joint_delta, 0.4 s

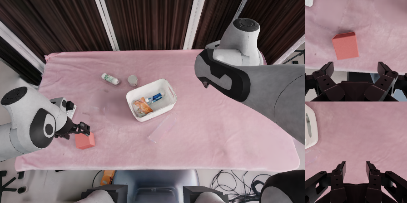R joints -4 4 3 -128 0 132 -71, 533 -265 202, 0 0 -100, 41 -91 0, 40. L joints 8 -25 11 -164 1 130 -38, 295 330 164, -13 -10 -99, 15 -99 8, 85. Camera 154 -23 866, 40 4 -92, 1 -100 -3

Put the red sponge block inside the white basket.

L520561488509528539428501
